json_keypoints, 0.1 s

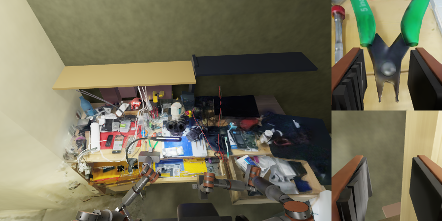R 296 -132 -13, 35 1 -94, 94 0 35, 25. L 536 198 62, 74 -7 -67, -9 -100 0, 26. Camera -44 72 1226, 64 1 -77, -3 -100 -3
{"right": {"points": [254.7, -133.1, 99.8, 275.2, -132.2, -20.6, 317.6, -132.2, -4.9]}, "left": {"points": [446.4, 205.7, 142.3, 533.5, 174.8, 62.3, 537.5, 220.7, 62.2]}}

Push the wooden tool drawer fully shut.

{"right": {"points": [261.9, -133.6, 88.5, 282.1, -133.6, -31.9, 324.8, -133.5, -16.1]}, "left": {"points": [445.3, 206.6, 129.4, 533.5, 188.8, 49.3, 535.2, 208.8, 49.3]}}
